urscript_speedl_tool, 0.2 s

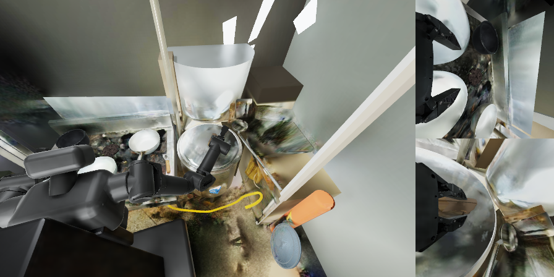R 80 938 834, -3 65 76, 89 36 -28, 49. L -905 850 573, 2 59 81, 100 0 -2, 108. Camera 1025, 0 75 67, 100 0 0

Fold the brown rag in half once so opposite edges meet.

speedl(in_tool([0.064, 0.007, -0.142, 0.11, -0.04, 0.11]), a=5) # right
rq_move(78) # right
speedl(in_tool([0.000, 0.000, 0.000, 0.00, 0.00, 0.00]), a=5) # left
rq_move(0) # left
